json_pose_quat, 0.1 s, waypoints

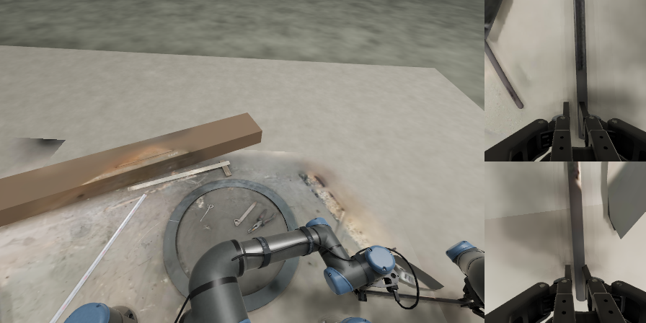R 143 -891 28, 0 1 -100, 99 -10 0, 14. L 181 -483 27, -1 -15 -99, -100 9 0, 14. Camera -44 -27 977, 66 0 -75, 4 -100 3
{"right": {"position": [0.143, -0.891, 0.028], "rotation": [0.003, -0.742, -0.670, -0.004], "gripper": 0.014}, "left": {"position": [0.181, -0.483, 0.027], "rotation": [0.057, 0.674, -0.735, 0.053], "gripper": 0.014}}

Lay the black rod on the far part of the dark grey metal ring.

{"right": {"position": [0.143, -0.892, 0.055], "rotation": [0.001, -0.738, -0.675, -0.004], "gripper": 0.000}, "left": {"position": [0.180, -0.484, 0.056], "rotation": [0.059, 0.670, -0.738, 0.055], "gripper": 0.000}}
